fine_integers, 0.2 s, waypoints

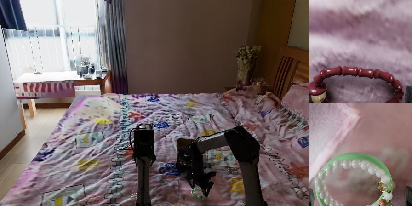R 255 -51 59, -2 -13 -99, -83 -55 9, 85. L 494 220 47, 6 6 -100, 28 -96 -4, 78. Camera -704 233 897, 93 -6 -36, -6 -100 0
25548,-5119,5908,26605,-14225,626,8501,49439,22039,4668,-30554,-4317,-1037,7840

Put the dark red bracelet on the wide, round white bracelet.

25600,-5079,5856,26596,-14276,577,8568,49265,22451,4868,-30336,-4286,-1020,6984
